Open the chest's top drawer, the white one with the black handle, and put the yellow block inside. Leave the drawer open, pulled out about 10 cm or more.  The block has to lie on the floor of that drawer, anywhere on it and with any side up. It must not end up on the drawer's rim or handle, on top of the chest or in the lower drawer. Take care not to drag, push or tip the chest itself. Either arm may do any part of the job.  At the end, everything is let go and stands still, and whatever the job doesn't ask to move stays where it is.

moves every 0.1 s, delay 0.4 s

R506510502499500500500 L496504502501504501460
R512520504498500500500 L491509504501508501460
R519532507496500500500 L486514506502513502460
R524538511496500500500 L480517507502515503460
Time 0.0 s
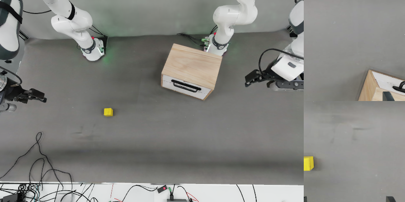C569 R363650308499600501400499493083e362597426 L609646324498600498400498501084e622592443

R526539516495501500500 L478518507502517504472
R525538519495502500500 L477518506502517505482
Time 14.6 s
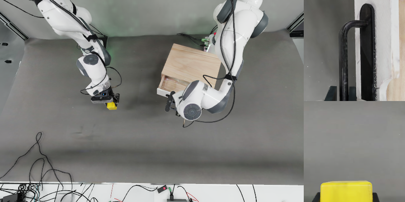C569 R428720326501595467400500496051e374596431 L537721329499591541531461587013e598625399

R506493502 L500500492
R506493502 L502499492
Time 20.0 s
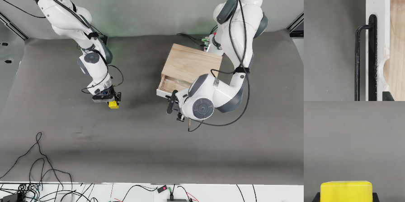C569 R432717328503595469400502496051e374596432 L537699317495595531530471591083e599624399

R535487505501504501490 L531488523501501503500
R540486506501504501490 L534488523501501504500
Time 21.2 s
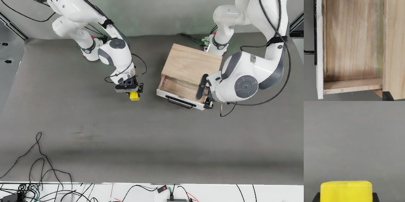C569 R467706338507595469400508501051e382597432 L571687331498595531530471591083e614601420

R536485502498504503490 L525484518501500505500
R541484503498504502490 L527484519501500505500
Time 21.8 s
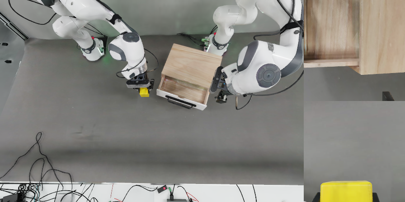C569 R484701342507595470400509504051e388600430 L586682337499595530530471591083e618596430

R534488500498504503490 L508490510502501506500
R536489501497504503490 L504491508502500505500
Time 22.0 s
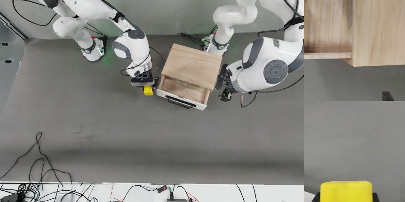C569 R489699344508595470401510505051e390601430 L591680338499595530530472591083e618595433

R538490501497504503490 L499492506502500505500
R543490502497505502490 L496493505502500505500
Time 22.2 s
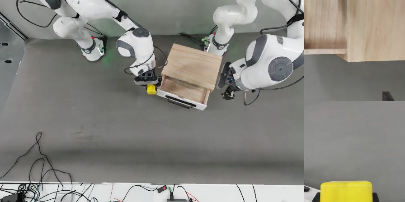C569 R495698345508595471401510506051e393602429 L593679340499595530530472591083e619594435

R536491500497505502490 L495494504502501505500
R538492500497505502490 L495494504502501505500
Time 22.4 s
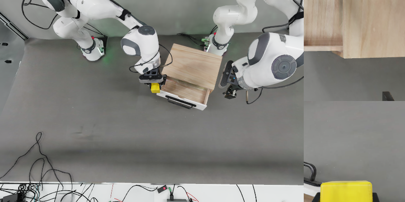C569 R500696347508595471401510507051e396604428 L595679341499595530530472591083e619594436

R539493500497505502490 L495494503502501505500
R544492501497505502490 L495493503502500505500
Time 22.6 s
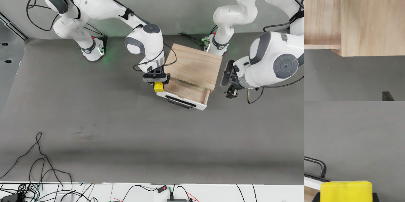C569 R506696348508595471401510507051e399606427 L596678341499595530530472591083e619594437

R536493499497505502490 L495493503502500505500
R537499499497505502490 L495493503502500505500
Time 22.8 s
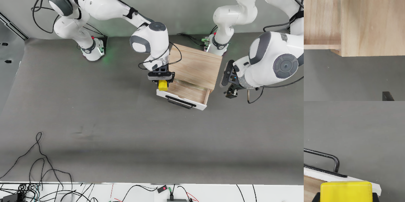C569 R512695350508595471401511509051e402609427 L596678341499595530530472591083e619593437

R538505499496505502490 L495493503502500505500
R531504497496505502490 L495493503502500505500
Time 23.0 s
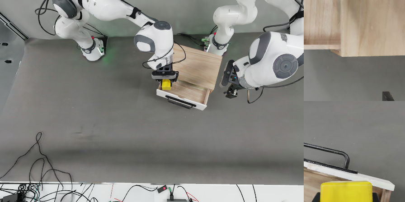C569 R517695351508595471401511510051e406611426 L596679341499595530530472591083e619593437

R523516496496504503490 L496494502501501505500
R514526494496504503490 L497494500501501503500
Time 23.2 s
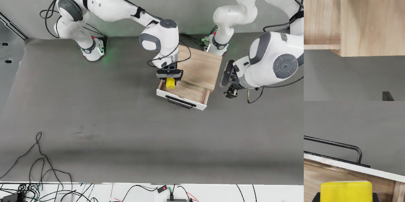C569 R523695353508595471401512510051e410615425 L596679341499595530530472591083e619593437

R506532492496504503490 L498496499
R502534491496503502490 L497497499
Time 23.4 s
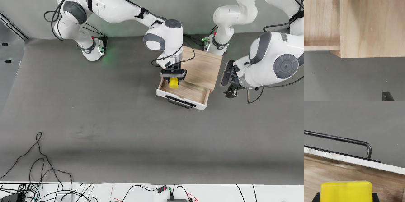C569 R528696354508595471401512511051e413618425 L596678342497595531530472591083e619593437

R502521490496502501490 L497498498
R501517491495502501490 L497498498
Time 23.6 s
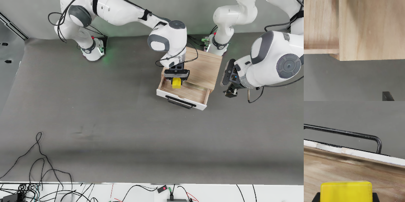C569 R532699355508595471401512512051e417622424 L595678342495595531531472591083e620593437

R499514492495502501490 L497498498
R499511493495502501490 L497498498
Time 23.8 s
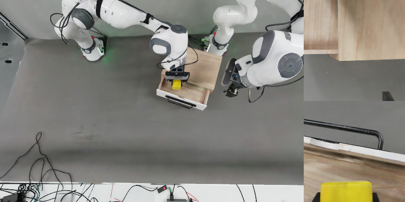C569 R532706355506596472401510513051e418625423 L595677343495595531531472591083e620593437

R498512494495502501490 L498498497
R498511494495502501490 L498499497
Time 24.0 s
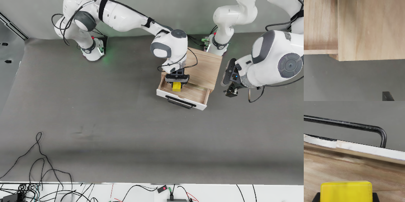C569 R533711355506596472401510513051e420627422 L595677343495595531531472591083e620593437

R498507494495502501490 L499500498
R498505494495502501490 L499501498
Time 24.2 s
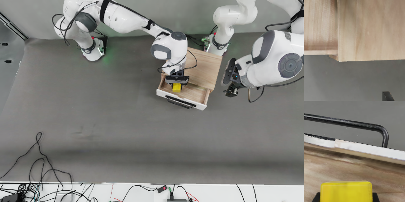C569 R533713354506596472401510513051e420628422 L595677343495595532532472590083e620593437

R498504494495502501490 L499502498
R498504494495502501490 L499502498
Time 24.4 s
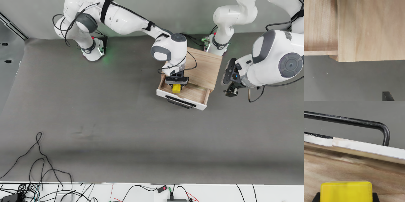C569 R533716354506596472401510513051e421629422 L595677343495595531532472590083e620593437

R498502494495502501490 L499502498
R498502495495502501490 L500502498
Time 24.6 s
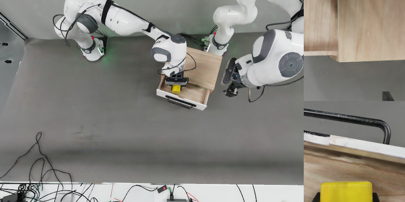C569 R533718354507596472401510513051e421629422 L595676343495595531532472590083e620593437

R498505495496502501490 L500502498
R498505495496502501490 L500502498
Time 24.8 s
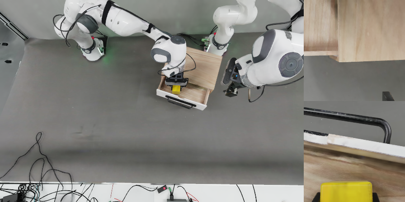C569 R533719354507596472401511513051e421630421 L595676343495595531532472590083e620593437

R498505495496502501490 L499502498
R498505495496502501490 L499502498
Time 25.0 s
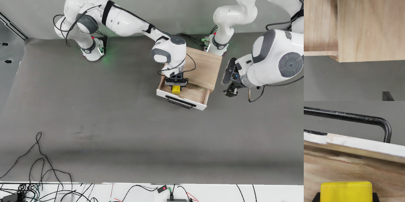C569 R533720354507596472401511513051e421630421 L595676343495595531532472590083e620593437

R498505495496502501490 L499502498
R498505495496502501490 L500502498
R498505496497501501490 L500502498
R499504497 L500502498
R499504498 L499502498
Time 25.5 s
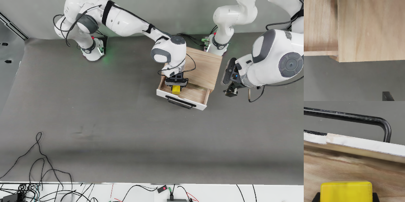C569 R533720354506595471401511514051e421630422 L595676343495595531532472590083e620593437

R499504498 L499502498
R499504498 L499502498
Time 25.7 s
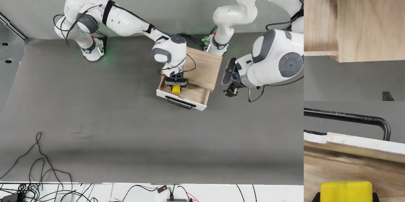C569 R533720353506595469402511514051e421630422 L595676343495595531532472590083e620593437

R499504498 L500501498
R499504498 L500501498
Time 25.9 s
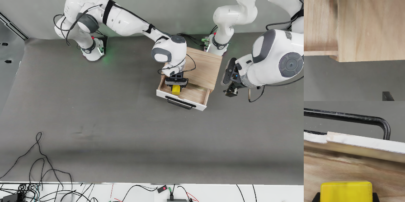C569 R533720353505595468402510514051e422630422 L595677343495595532532472590083e620593437

R499504498 L500501498
R499504498 L499500498
R499504498 L499500498
R499504498
R499504498
R499504498
R499504498500500500516
R499504498500500500516
R499504498500500500516
R499503498500500500512
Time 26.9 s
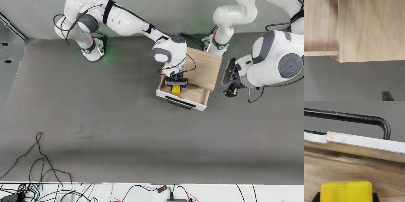C569 R533720353505595468402511514051e422630422 L595677342495595532532472590083e620593437

R499498499
R500493499
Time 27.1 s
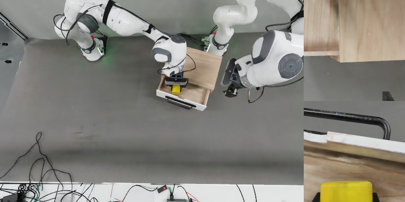C569 R533720353505595468402511514053e422630422 L595677342495595532532472590083e620594437

R500492500
R500492500
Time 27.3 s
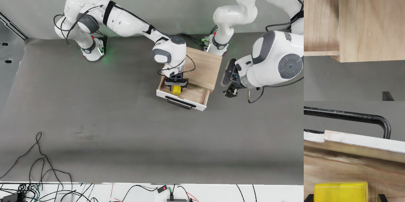C569 R533722353505595468402510514067e422630422 L595677342495595532532472590083e620594436

R500492500
R500492500
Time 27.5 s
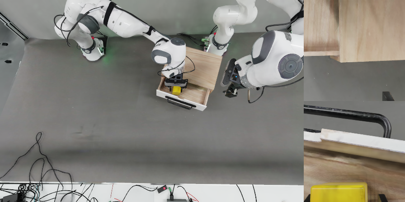C569 R533723353505595468402510514067e422631422 L595677342495595532532472590083e620594436

R500492500
R500481500
R500471500
R498459501
R496451502
R492445506501500503516
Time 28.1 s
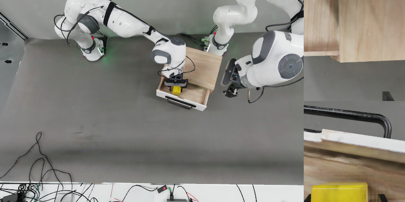C569 R533722353506595468402511514067e422630422 L595677342495595532532472590083e620594436

R489442510502499503516
R486444514503498503515
